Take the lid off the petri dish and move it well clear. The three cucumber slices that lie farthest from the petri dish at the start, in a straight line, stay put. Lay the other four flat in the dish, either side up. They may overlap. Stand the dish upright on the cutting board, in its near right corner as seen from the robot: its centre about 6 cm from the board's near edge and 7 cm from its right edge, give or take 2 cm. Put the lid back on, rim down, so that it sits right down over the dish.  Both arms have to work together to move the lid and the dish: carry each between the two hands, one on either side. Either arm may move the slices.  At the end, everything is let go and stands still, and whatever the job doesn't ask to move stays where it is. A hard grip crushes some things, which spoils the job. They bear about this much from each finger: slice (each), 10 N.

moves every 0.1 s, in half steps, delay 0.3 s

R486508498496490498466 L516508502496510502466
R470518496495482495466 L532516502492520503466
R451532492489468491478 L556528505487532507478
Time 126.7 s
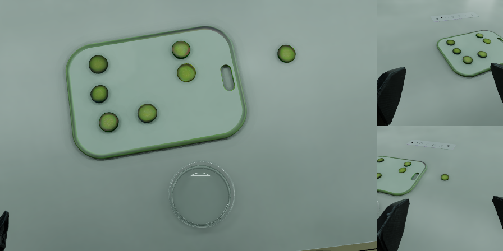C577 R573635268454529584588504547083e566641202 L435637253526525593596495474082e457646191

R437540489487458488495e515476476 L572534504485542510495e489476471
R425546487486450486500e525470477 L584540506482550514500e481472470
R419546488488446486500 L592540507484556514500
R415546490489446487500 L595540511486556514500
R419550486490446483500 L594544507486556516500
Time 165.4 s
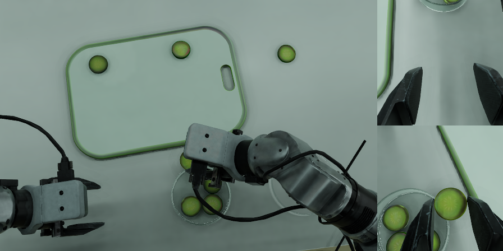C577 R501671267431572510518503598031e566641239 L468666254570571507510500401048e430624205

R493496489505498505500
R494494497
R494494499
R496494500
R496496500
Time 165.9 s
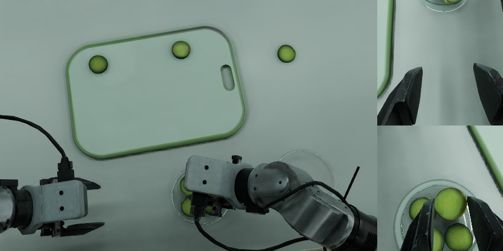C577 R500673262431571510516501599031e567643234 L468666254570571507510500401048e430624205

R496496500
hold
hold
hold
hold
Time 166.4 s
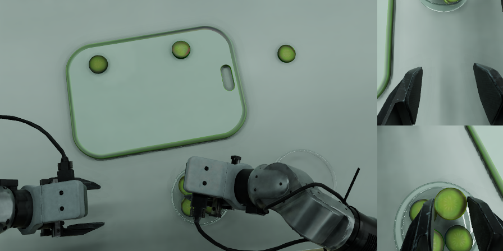C577 R500672262430570511516500599031e567643233 L468666254570571507510500401048e430624205

R500512498
R498522498
R500528500
R500528502
R500518502498500498506
R500510500498500498506
R500504500500500498505
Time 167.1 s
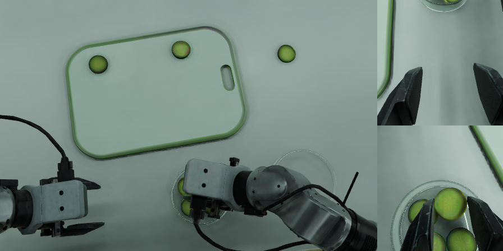C577 R500676262429570511516500599032e567643232 L468666254570571507510500401048e430624205

hold
hold
hold
R502476500
R504452500498498500500
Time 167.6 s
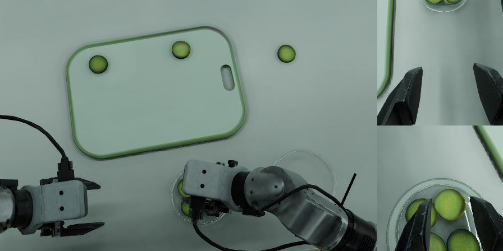C577 R499677262430570511516500599037e567643232 L468666254570571507510500401048e430624205

R537448496500486502500 L520502502
R572462490498476502500 L540502505
R596478491500468500512 L568504508
R588474492501464506512 L582506508
R571482498501470506507 L586508506
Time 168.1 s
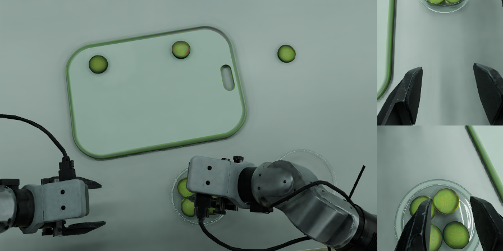C577 R507671262431572507510500599037e571640233 L471666255570571508510501401048e430626207

R554484502501478506500 L581510499
R528490503502488504500 L563510497
R516494504 L545508495
R504496502 L525508495
R504498502 L513504495
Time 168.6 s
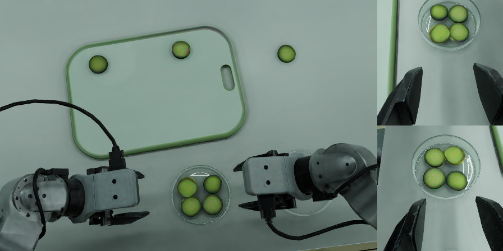C577 R521668260430571492490501599048e582630229 L488666258571570508510501401048e432631213

R506498503 L504502496
R506498503 L504500498
R504500502 L504500498
L504500498
hold
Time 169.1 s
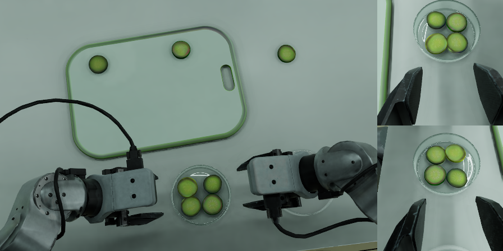C577 R521668261429570492489500599048e583629229 L490667257570571507511499401048e433633216

hold
hold
hold
R490516497 L512518501
R479534491 L522536501
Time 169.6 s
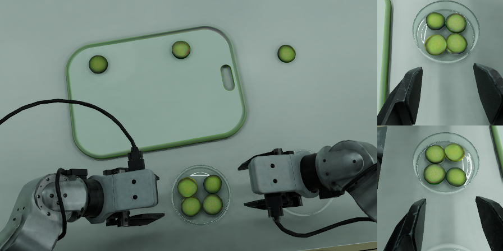C577 R521668261429570492489500599048e582629229 L491667257570571507510499400048e434634216

R479550491 L520552500
R484554496 L510556499
R488540497 L508542499
R484524496 L512528497
R482510496 L517514496
R478504495 L518506498
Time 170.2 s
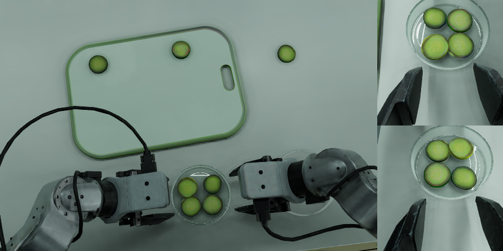C577 R518676259429570492490502599048e580633228 L495675257571571507510500401048e437637216

R483492494 L512494497
R485482492 L510482497
R484464496501496506500 L510464503
R486450502501496506500 L511450509501502494500
R487456529501496506500 L512456536501502494500
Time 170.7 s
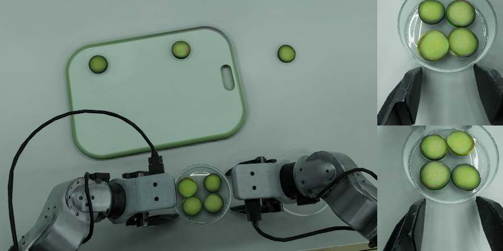C577 R517678259431572494492501600049e579634230 L496677257568573507511499401048e438638218

R488468551499496506500 L513468558
R489480575497496508500 L512482582
R490486583497496508500 L513490590
R489488589497496508500 L513492596
R489488591497494508500 L513492598
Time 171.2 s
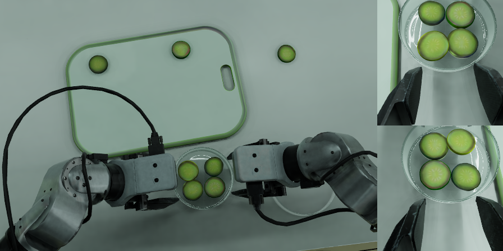C577 R518672269432573495492499600049e577632236 L496670267568573507511500401049e439637226

R490490587497494506500 L511494594
R490490585499494506500 L511494592
R490496571501494506500 L511498578
R491500559502494504500 L510502566
R488510533502494504500 L509510539
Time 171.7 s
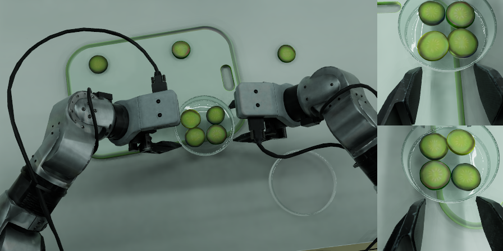C577 R519670290431572494492501600049e570631250 L497670288569572507511499401049e446636241

R486514514502494504500 L510512521
R484508502502494504500 L511504509504502496500
R486496502504494502500 L511494509506502497500
R485490504504494502500 L511488509506502497500
R483488504504494502500 L511486509504502496500
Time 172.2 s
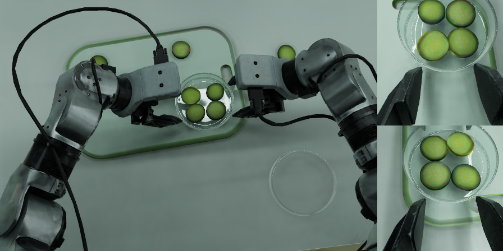C577 R519674297430571493492502600049e563630256 L498674295569573505511497401049e452634248

R484488502504494502500 L511486509504502496500
R484488502504494502500 L511486507
R484490500504494502500 L509488507
R486492498502494504500 L509488505
R488494499 L510490503
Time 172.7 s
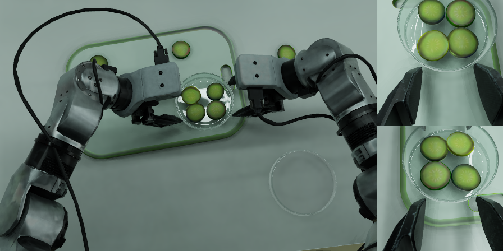C577 R519674298430572493492502600049e563630257 L498674295569573506511498401049e452634248

R490496497 L510492501
R490496497 L508492501
R490496497 L508492501
R490496497 L508492501
R490496497 L508492501
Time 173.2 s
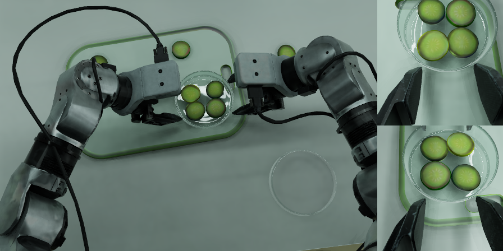C577 R519673298431572493491501600049e562630257 L497673296568573506511498401049e452634249

R490496497 L508492501
R490496497 L508492501
R490496497 L508492501
R490496497 L508492501
R490496497 L508492501
R490504497 L508502501
R490514497 L508510501
R490518497 L508516501
R491518495 L510516501
R498510498 L504508500
R504502498 L496502500
R510498499 L490498501
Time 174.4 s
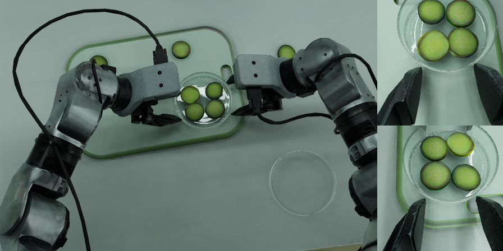C577 R519676298430571493491501600049e561630258 L497676296569572506511498401049e453635248

R516498502 L484496500
R516480504 L482480500
R518464504 L480462500
R530450498500506498500 L489450491
R543450491498508496500 L498448482
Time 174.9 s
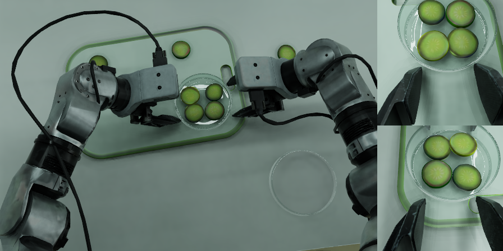C577 R519674298429569490486500599049e563629257 L496674296570571507509501400049e452634248

R571468464498508498500 L534468454496496498500
R589486444500506498500e584476437 L561490431494496497500
R609498426e588470420 L585502411496496496500
R610496420 L593504408
R609498416 L596508403498498500500
